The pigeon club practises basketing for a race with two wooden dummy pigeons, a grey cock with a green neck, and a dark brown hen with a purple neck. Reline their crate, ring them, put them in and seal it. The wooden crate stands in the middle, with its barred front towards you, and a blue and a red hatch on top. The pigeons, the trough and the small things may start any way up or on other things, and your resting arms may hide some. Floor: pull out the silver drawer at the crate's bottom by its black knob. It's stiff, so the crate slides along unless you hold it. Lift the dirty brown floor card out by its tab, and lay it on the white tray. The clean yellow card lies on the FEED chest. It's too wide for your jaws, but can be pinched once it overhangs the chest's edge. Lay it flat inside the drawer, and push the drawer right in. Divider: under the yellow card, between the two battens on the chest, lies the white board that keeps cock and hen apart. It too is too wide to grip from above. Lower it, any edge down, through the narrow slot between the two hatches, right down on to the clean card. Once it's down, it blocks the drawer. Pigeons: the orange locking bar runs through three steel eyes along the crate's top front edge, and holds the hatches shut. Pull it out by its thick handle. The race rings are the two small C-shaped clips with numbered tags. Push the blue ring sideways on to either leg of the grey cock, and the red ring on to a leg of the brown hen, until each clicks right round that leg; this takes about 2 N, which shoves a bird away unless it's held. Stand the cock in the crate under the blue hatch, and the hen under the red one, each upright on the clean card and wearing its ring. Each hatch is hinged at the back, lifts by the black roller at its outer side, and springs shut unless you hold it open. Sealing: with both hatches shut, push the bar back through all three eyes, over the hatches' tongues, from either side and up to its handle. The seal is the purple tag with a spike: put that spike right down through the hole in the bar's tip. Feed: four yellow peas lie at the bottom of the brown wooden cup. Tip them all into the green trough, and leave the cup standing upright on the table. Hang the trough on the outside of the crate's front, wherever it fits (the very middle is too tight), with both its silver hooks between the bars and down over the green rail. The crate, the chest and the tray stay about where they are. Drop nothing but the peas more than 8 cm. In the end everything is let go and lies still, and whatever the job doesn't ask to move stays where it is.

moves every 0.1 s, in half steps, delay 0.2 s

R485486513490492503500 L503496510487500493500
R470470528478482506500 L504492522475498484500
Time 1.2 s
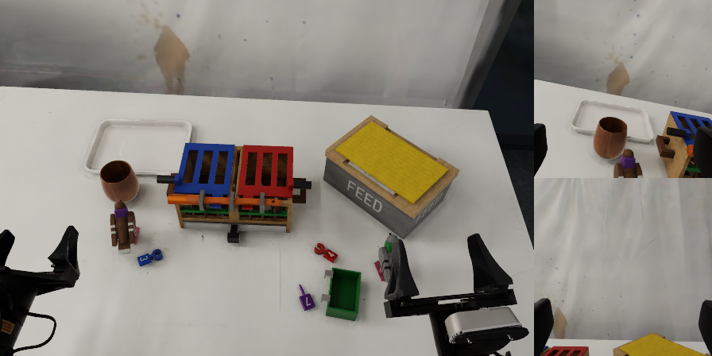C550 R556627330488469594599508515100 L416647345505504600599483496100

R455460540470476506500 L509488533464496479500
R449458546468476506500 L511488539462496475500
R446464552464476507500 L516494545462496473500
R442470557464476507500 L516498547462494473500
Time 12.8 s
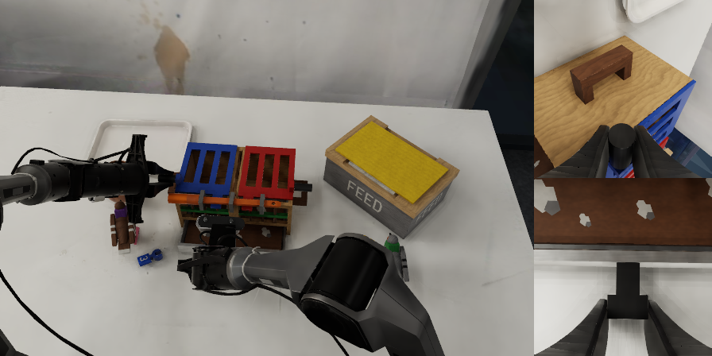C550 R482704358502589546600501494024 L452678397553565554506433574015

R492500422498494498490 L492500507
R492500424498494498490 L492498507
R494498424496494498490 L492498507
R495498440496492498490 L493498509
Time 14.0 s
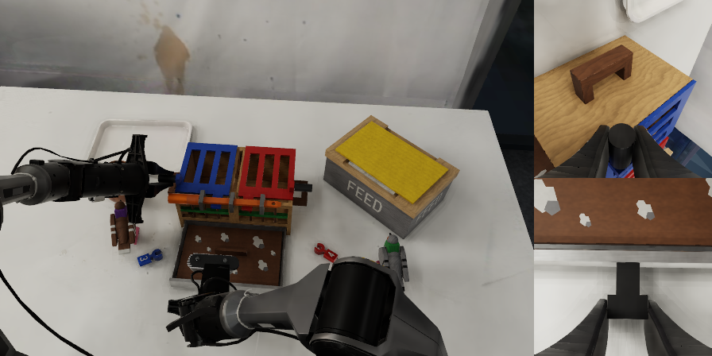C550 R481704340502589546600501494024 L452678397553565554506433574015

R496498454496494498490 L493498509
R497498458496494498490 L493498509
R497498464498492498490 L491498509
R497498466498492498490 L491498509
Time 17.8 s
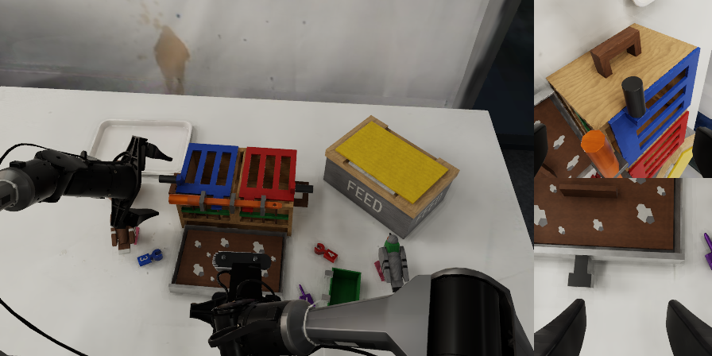C550 R496682333498586550600504498055 L452672386549573547530435570099

R585454515510494495500 L530494468508524525500
R585456515510494493500 L530494468510524525500
R585456513510496493500 L528494468510524525500
R587456513510496493500 L528496468510524525500
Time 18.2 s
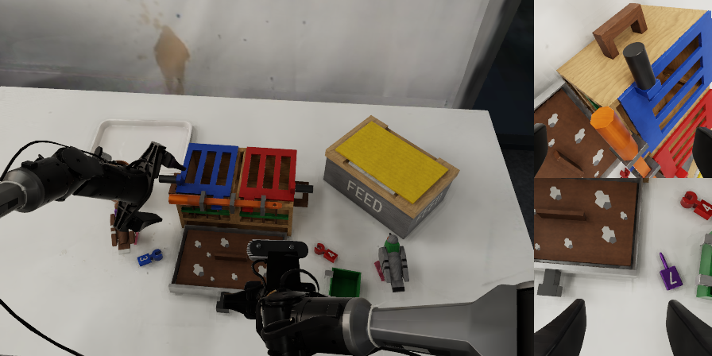C550 R508674334496584554600504501055 L456672382545578543547438563099

R587456511510496495500 L528496470510524525500
R587456511508496493500 L528498470510524525500
R585458509508496493500 L528498472510524525500
R585460507506496494500 L528498472510524523500
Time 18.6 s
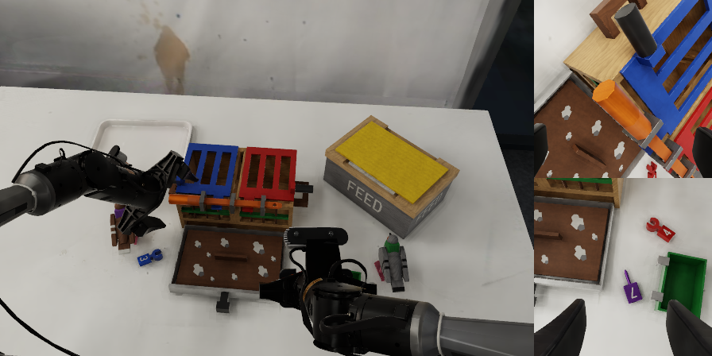C550 R521665336494580559600504504055 L461673378539583540563444554099

R583460506506494496500 L528500470510524523500
R583460506506494496500 L528506468508524525500
R581460504506494496500 L527508466506526526500
R554476502504496496500 L516506475503518518500
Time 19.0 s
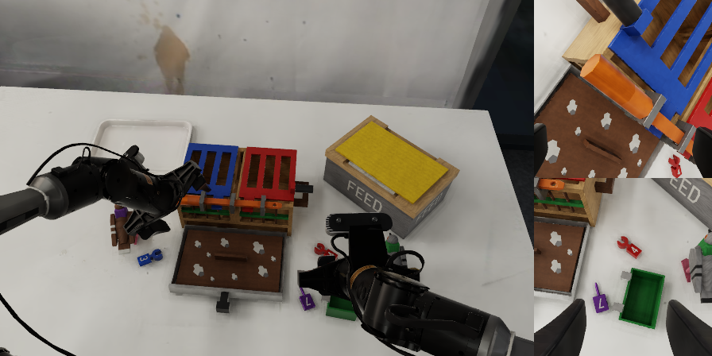C550 R535657338494578563600503506055 L466673375533585540575450543099

R524490500 L520516468504522524500
R504496502 L527526462504528530500
R500498504 L535532455507532536500
R500498504 L535534455507534538500
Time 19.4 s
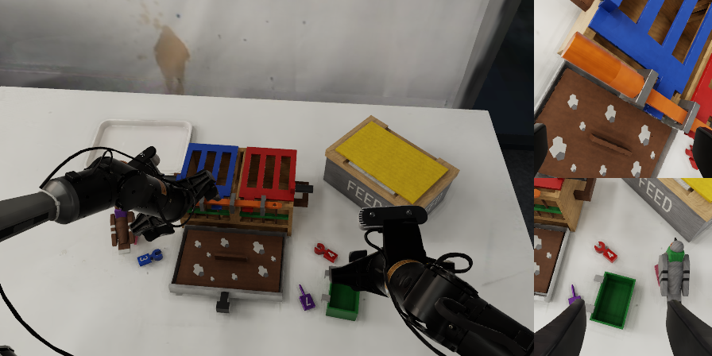C550 R542654338495577563600501508055 L470674372528587540585458533099

R500498504 L533536457507534540500
R498498504 L533536457507534540500
R498498504 L531536457509534539500
R498498504 L529532460509532537500
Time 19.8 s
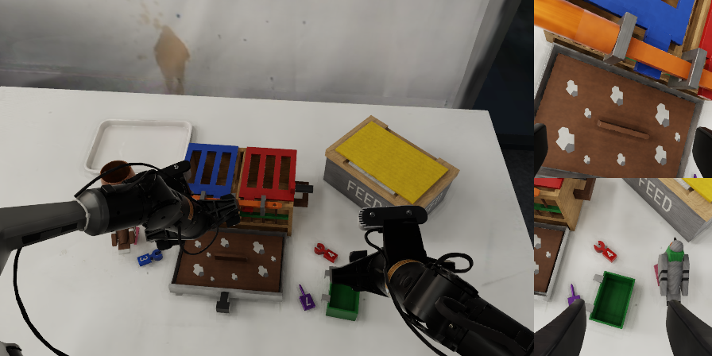C550 R542654338495577563600500508055 L477679366518590539596475515099

R498498504 L518522469506522528500
R498498504 L512522477506518524500
L510524479506518522500
L509526481506518522500
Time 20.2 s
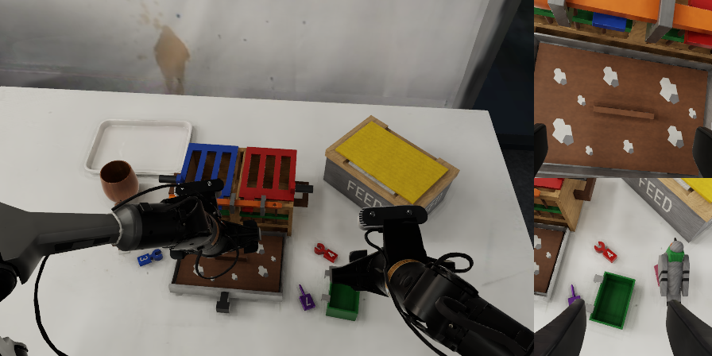C550 R542654338494577563600501508055 L482683361510591540599489501099

L507520483503514518500
L501518490503510514500
L498516494503506510500
L496518496501506508500
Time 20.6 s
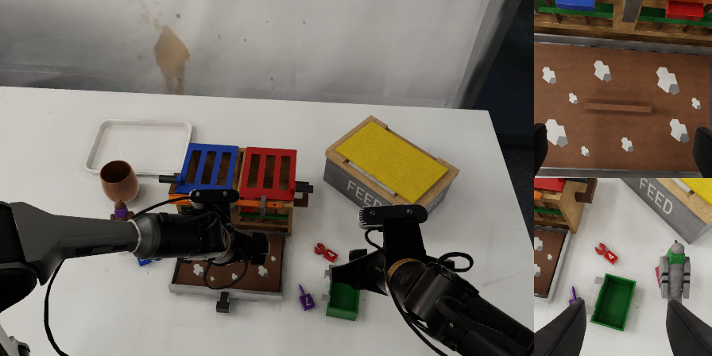C550 R542654338494577564600501508055 L484687360506591542600496494099

L498518498500506506500
L498518498500506506500
L500512498502506504500
L500506496502506502500
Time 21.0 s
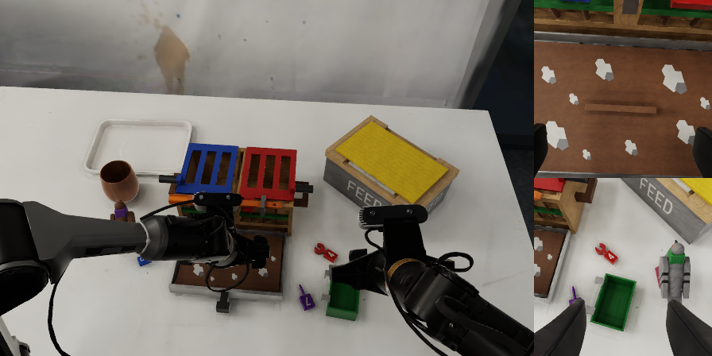C550 R542654338494577564600501508055 L484690360503591541600499494099

L500502496
L498502494
L498502494
L498502494
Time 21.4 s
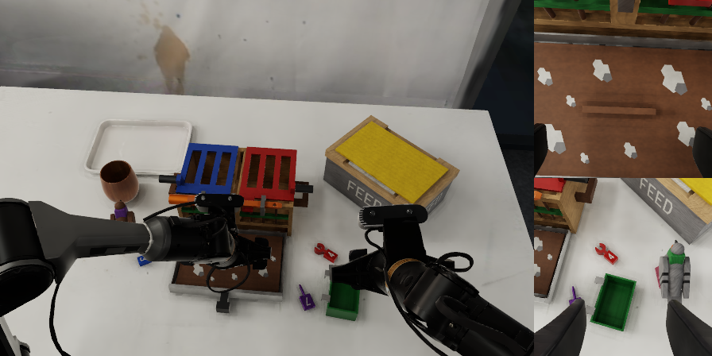C550 R542654338494577564600501508055 L484690360504591541600499493099

L496502494
L496502494
L498502494
L498502494
L498502494
L496502494
L498502494
L498502494
L498518500
L499534508
L499546514
L497550518502502504500
L495542514
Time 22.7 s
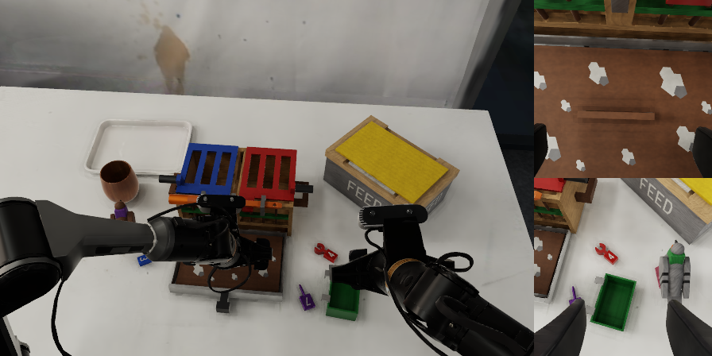C550 R542654338494577564600501508055 L485694362504591542600499492099

L495532508
L494526504
L494524504
L494518500
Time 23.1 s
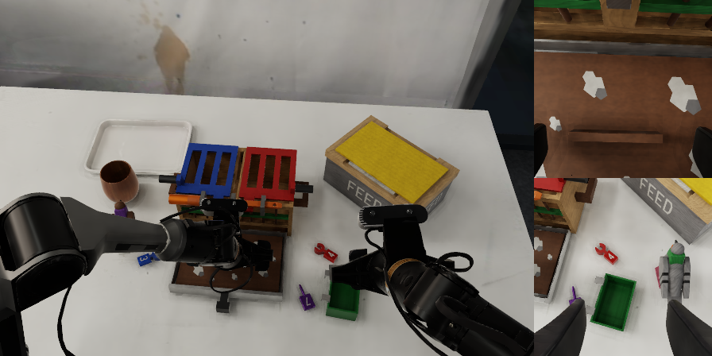C550 R542654338494577564600501508055 L485700365504590543600500492099

L494510496
L494506494500504502460
L494504494500504502460
L494504494500502502460
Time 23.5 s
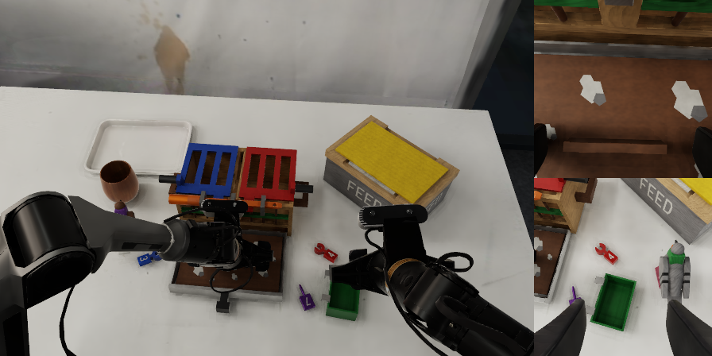C550 R542654338494577564600501508055 L485701366504590543600500492085

L493504492500502502460
L495504492498502502460
L495504492498502502460
L495504492500504502460
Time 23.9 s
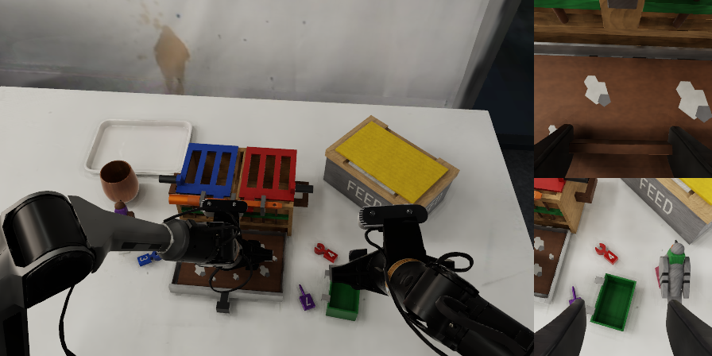C550 R542654338494577564600501508055 L485701366504590543600500492063

L495482490
L495462488
L490436481
L488414475
L481392463
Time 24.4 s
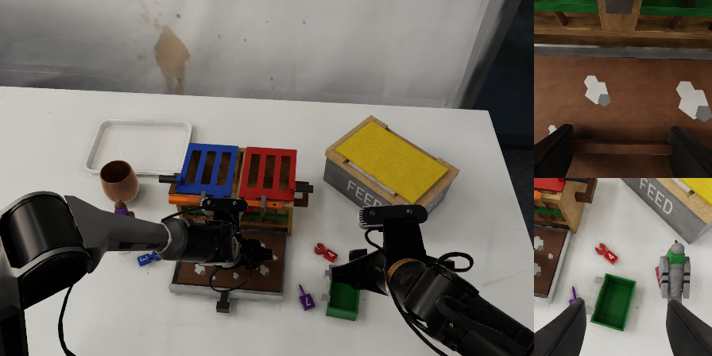C550 R542654338494577564600501508055 L485698366504590543600499491063

L476378454
L470372450498502504490
L464374451
L439388469
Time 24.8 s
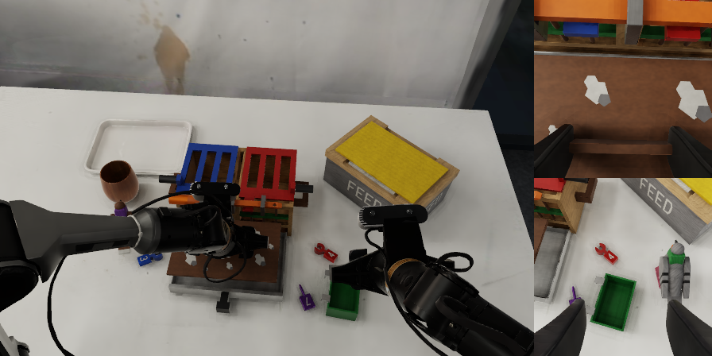C550 R542654338494577564600501508055 L482679361504590544600499492063

L417402486498500504490
L413434513
L416458535
L425474544
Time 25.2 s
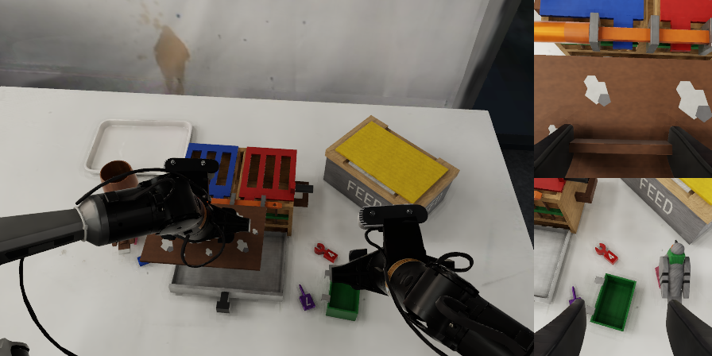C550 R542654338494577564600501508055 L472663360503590543600500493063

L438484551
L446488556500502500490
L451490562
L455498566
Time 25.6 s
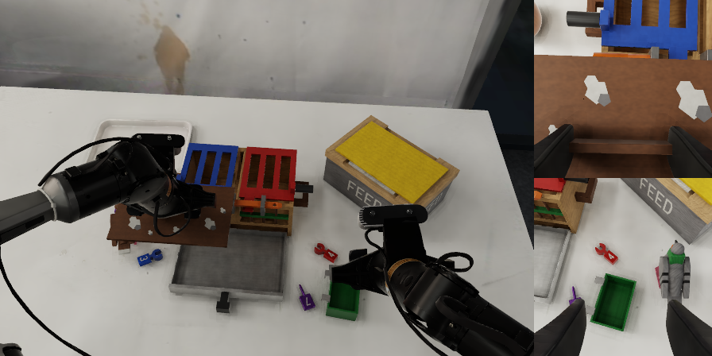C550 R542654338494577564600501508055 L460660369501591542600502495063

L457506568
L459508569
L475504544
L476504546502504500490
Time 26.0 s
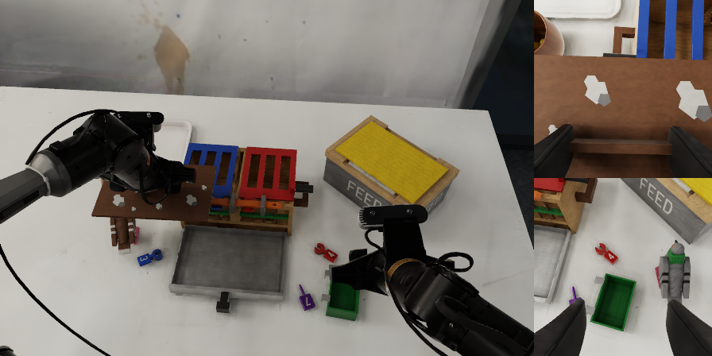C550 R542654338494577564600501508055 L451660381501591542600501495063

L470504553
L461506567
L459508569502502500490
L461508571
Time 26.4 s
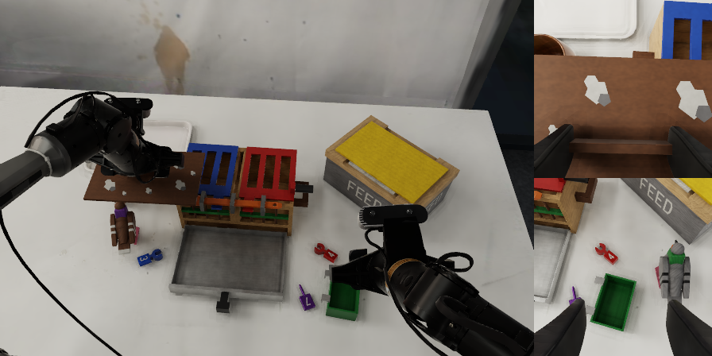C550 R542654338494577564600501508055 L445661390501591542600501496063

L461508571
L464508573
L466510573502502500490
L466512573
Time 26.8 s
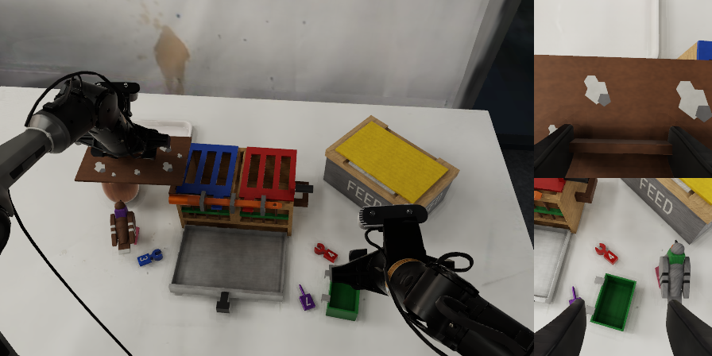C550 R542654338494577564600501508055 L437663403500591542600501496063

L470516573
L472520572
L475522570
L479526568500502500490
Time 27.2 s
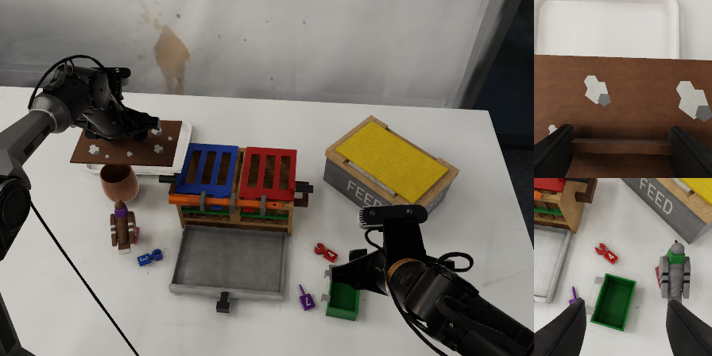C550 R542654338494577564600501508055 L431666417500590543600501497063

L483530568
L485532567
L489540563
L493546559
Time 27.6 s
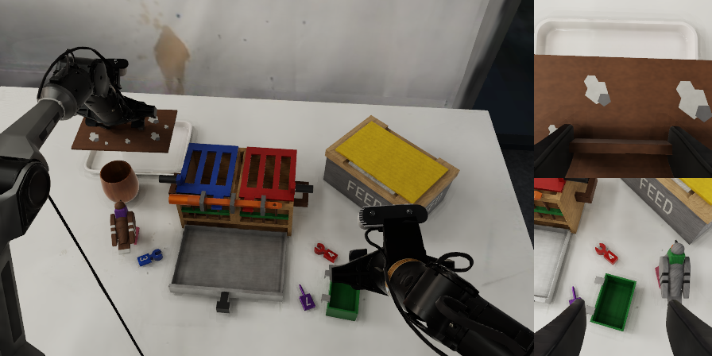C550 R542654338494577564600501508055 L427672430500590544600502497063

L496546552
L501554534
L503554518
L507550510
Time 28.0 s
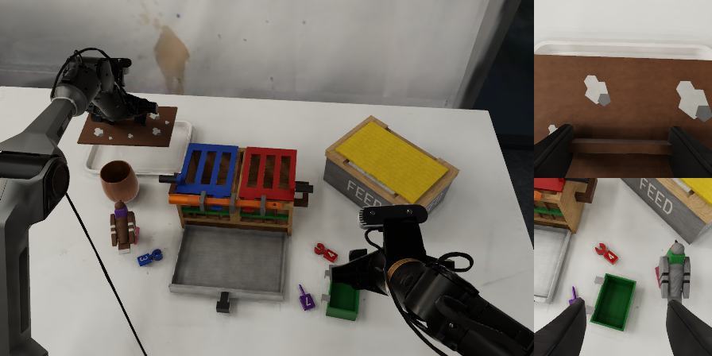C550 R542654338494577564600501508055 L424681440500590543600502497063

L509528507
L508524503
L508524501
L508526499
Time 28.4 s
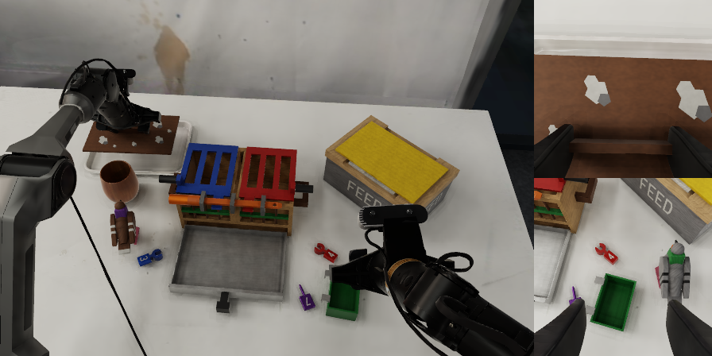C550 R542654338494577564600501508055 L424688441500591542600502497063

L508524499
L508520497
L508518499
L508516499
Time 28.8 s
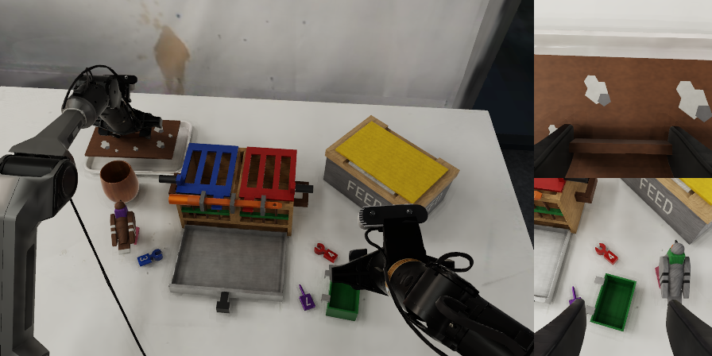C550 R542654338494577564600501508055 L424692441500591542600502497063

L508518497
L508514497
L508508497
L510502497
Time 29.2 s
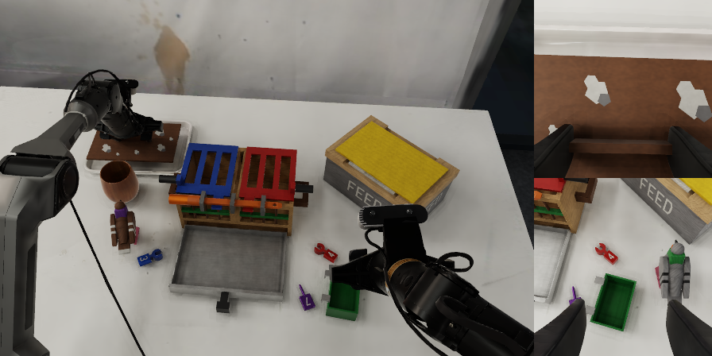C550 R542654338494577564600501508055 L424695441500590543600502497063

L510500497
L510498497
L510498497
L510498497
L510498497
L510498497
L508498497
L508496499
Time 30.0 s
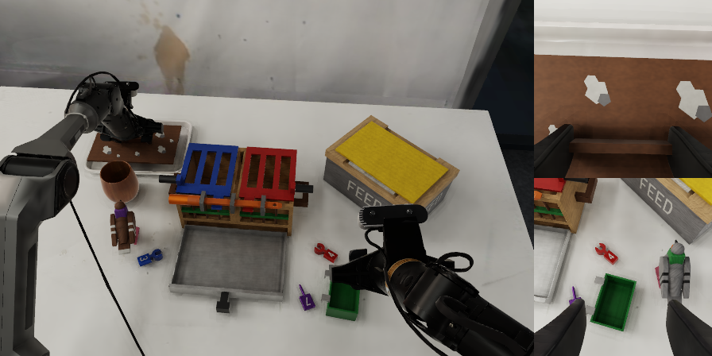C550 R542654338494577564600501508055 L424696441500591542600501497063

L506494502
L506492502
L506492502
R510504527502496502537 L507500508506500498490
R520508555502492504537 L507508513512500497490
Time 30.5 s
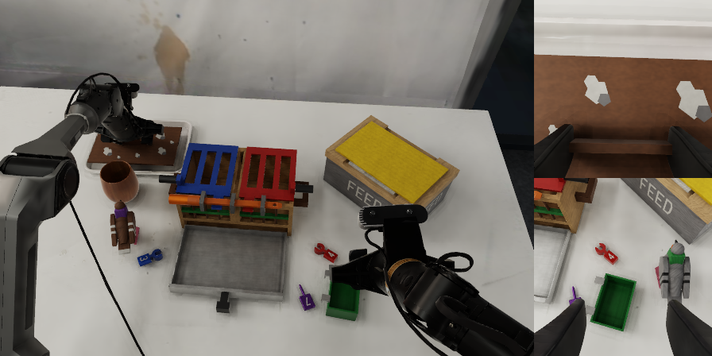C550 R542654338494577564600501508055 L424697441500591542600501497063

R524510574504486506521 L507516517516500497490
R513510557504486504500 L505510514512500499490
R511508559506484506500 L505506512510500499490
R515510567506486506500 L505506510508500499490
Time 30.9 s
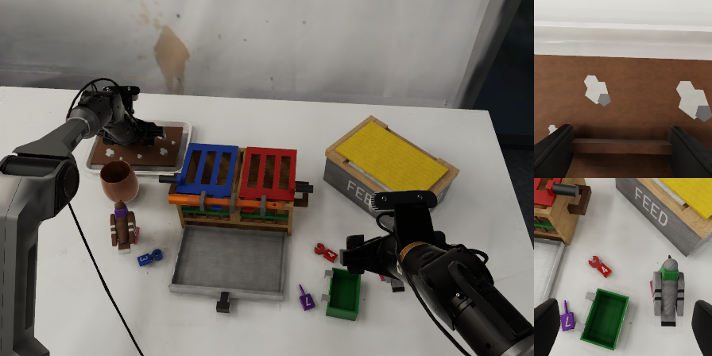C550 R546655347490575565599503511090 L425699443501588547600500497063

R520512581507484508500 L505512510506500500490
R513504563506488506500 L504510506
R513498567508488505500 L504510504
R520498575509490507500 L504512500
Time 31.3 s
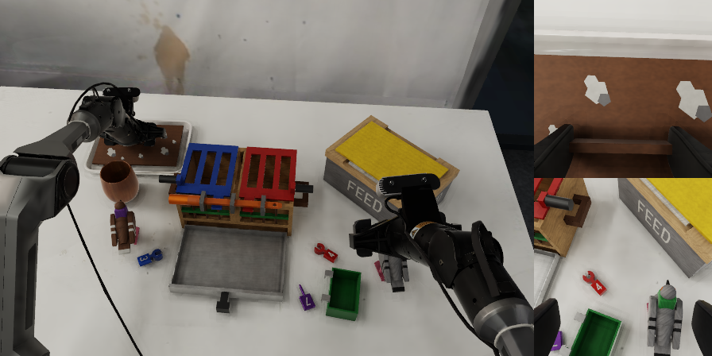C550 R549659357483575563598507519090 L425700444501586551600500497063

R525500586509488507500 L506514500
R517498565508490505500 L506512500
R517498565508490505500 L504508500
R520502573509488507500 L504510498
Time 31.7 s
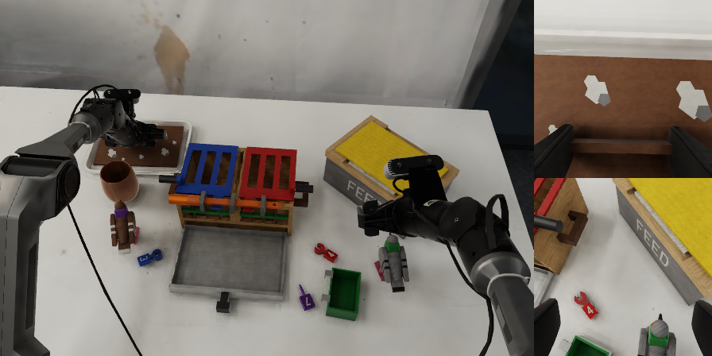C550 R552661368476573564596509525090 L425701445501586551600500497063

R523504584509486507500 L504510498
R513502561506488506500 L504510498
R513502559505488508500 L504510498500500500538
R515502567505486508500 L504510498500500500538
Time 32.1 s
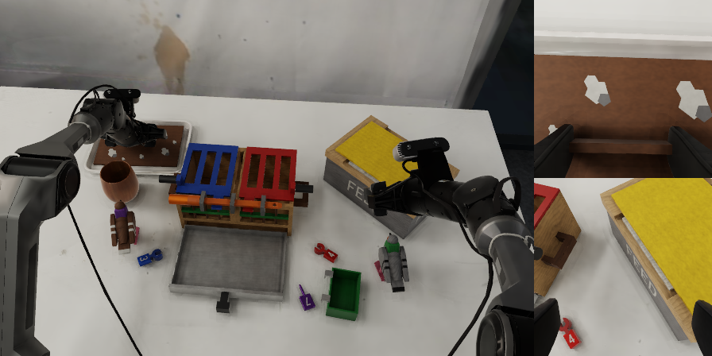C550 R557662380471570565595511530090 L425701445501586551600500497063

R520504579505484510500 L504510498498500500530
R513502557505488508500 L504506498498500500510
R513502559505488508500 L504504498
R513504567507488510500 L504502498
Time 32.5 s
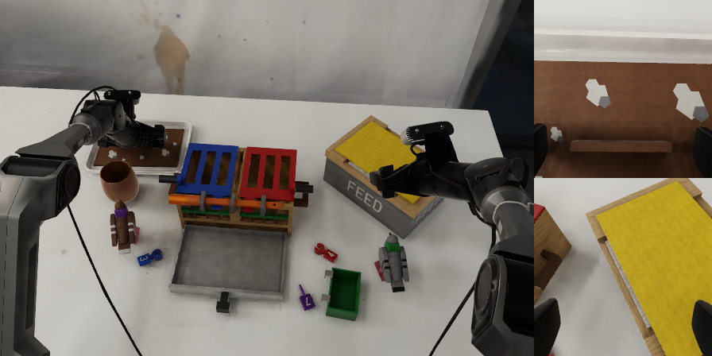C550 R561664391465568565593514535090 L425702444501586551600500497099

R518504579507486510500 L504502498
R513502557505490508500 L504502498
R513500557505488508500 L504504498
R515502565505486510500 L504502498
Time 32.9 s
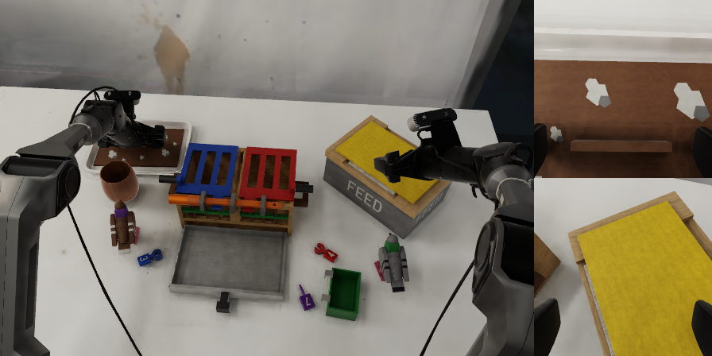C550 R564666402460565564590516540090 L425702444501586551600500497099

R518502575507486511500
R512502555505488510500
R508506546505490508500 L501490488
R503508542504490506500 L500482478
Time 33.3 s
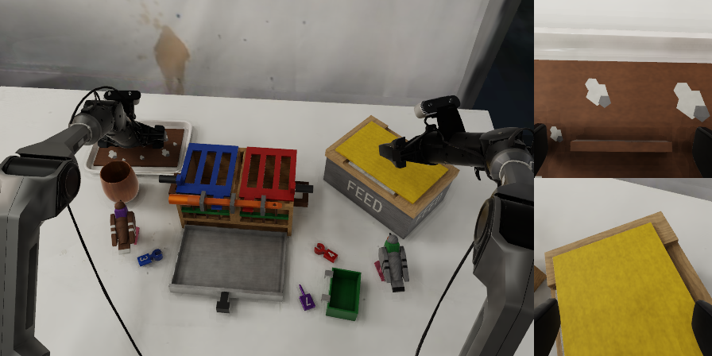C550 R568668413454562563587518546090 L425702444501586551600500497099

R501508540504492506500 L500474474
R500504530502494506500 L503468482
R497504518502496506500 L503464488
R495502510 L501468490
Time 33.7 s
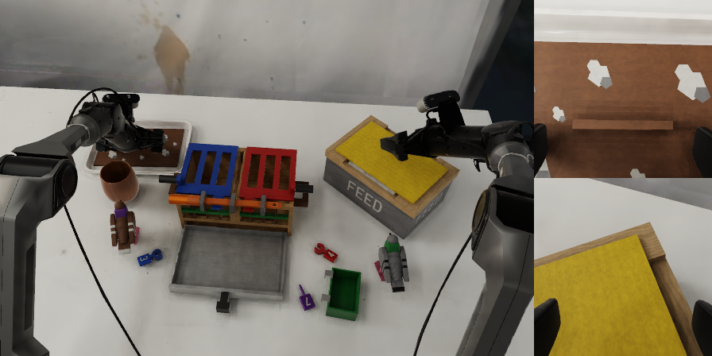C550 R569671419451561562585519549090 L424701440501587549600500497099

R492502507 L501470490
R492500507 L501472490
R493500509 L501472490
R493502509 L501472490
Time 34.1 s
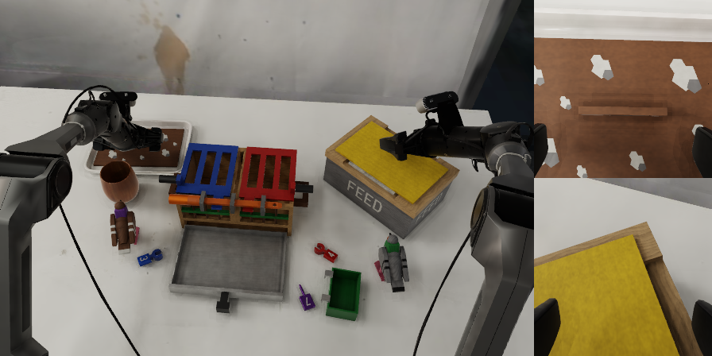C550 R569673420450561562585520549090 L424698438501587549600500498099

R493500509 L503474492
R493498509 L502478496
R492494507 L502482500
R492492507 L502486502
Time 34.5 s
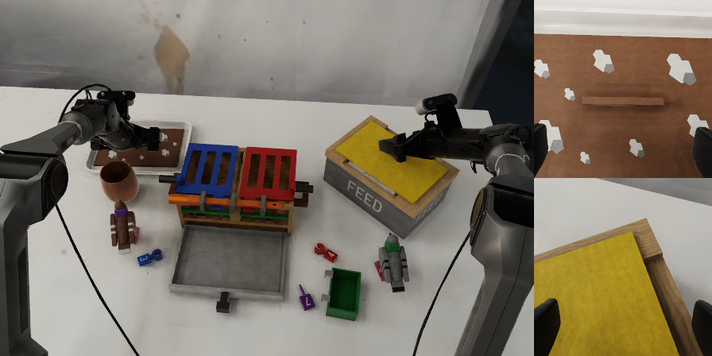C550 R569675420449560562585521549090 L424696436501587549600500498099

R492492507 L502486502
R492492507 L502486502
R492492507 L502486502
R492492507 L502486502
R492492505 L502486502
R494496502 L502488502
R496498500 L502494502
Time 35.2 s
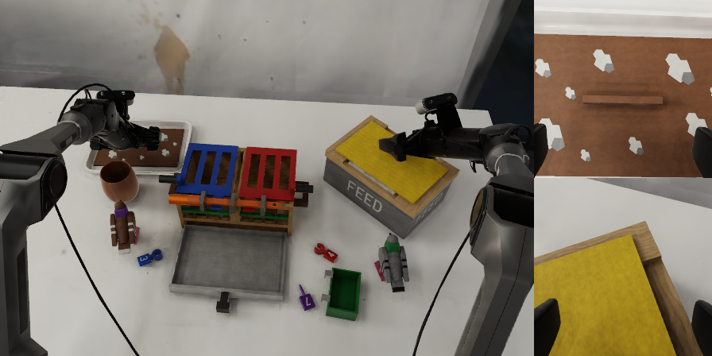C550 R569674421449560562585521549090 L424695436501587550600500498099

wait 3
R496504500
R494512502
R494518502
R496522500
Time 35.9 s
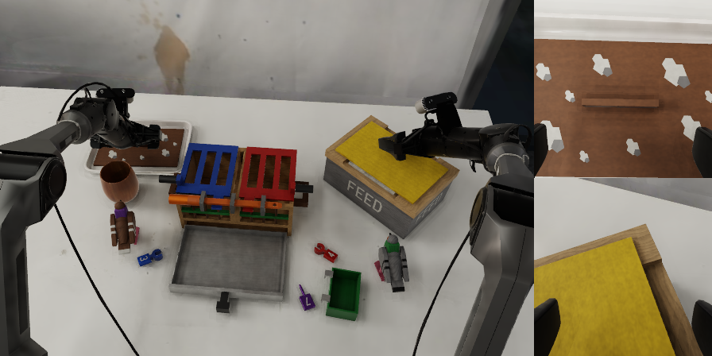C550 R569674421449559563584520550090 L425694437501586551600500498099

R496524500
R496526498500500502500
R498522496
R498516494
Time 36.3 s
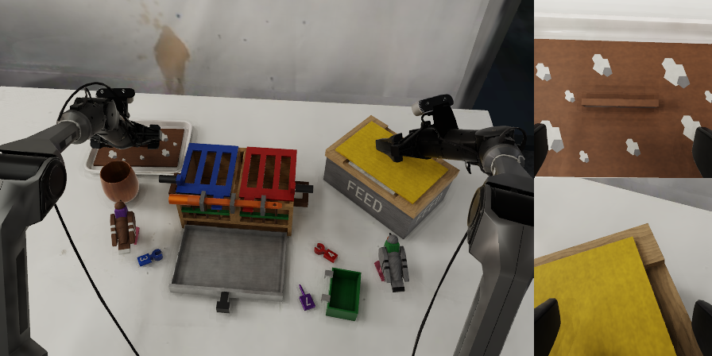C550 R568676422449558563584520550090 L425694437501586551600500498099

R493510487
R486510481
R482506475
R480504473
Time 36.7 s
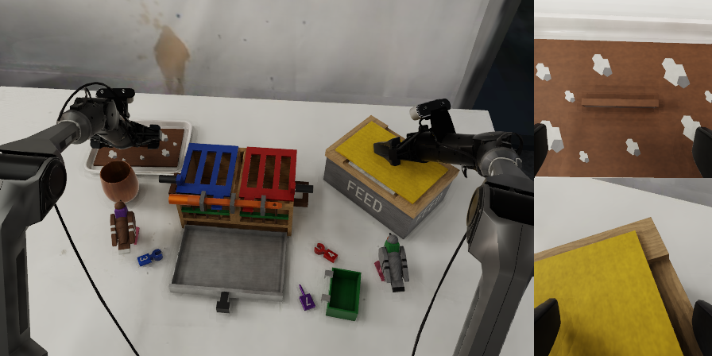C550 R567678421448558563584520550090 L425694437501586551600500498099

R478504472
R478504472
R478504472
R478504472
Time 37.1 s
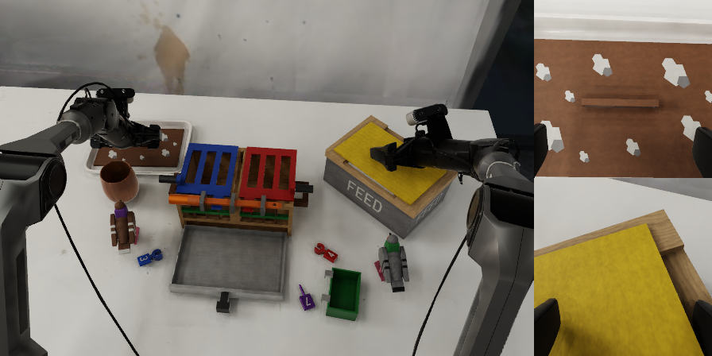C550 R565678417449558563584520550090 L425694437501586551600500498099

R478506470
R475508468
R473510468
R473512466494498502500
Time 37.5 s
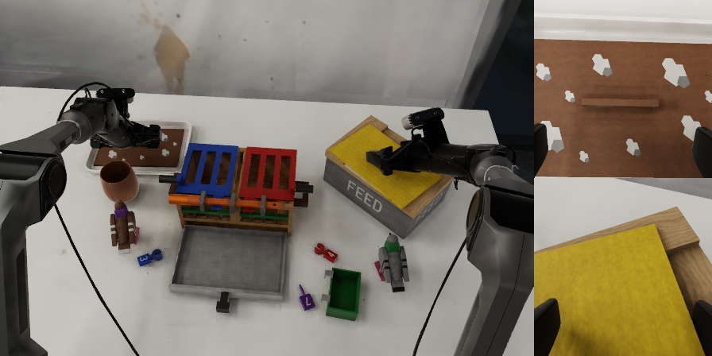C550 R562677414449557564585519550090 L425694437501586551600500498099

R473512466494498502500
R473514466494498502500
R473514466494498500500
R473516466494498500500
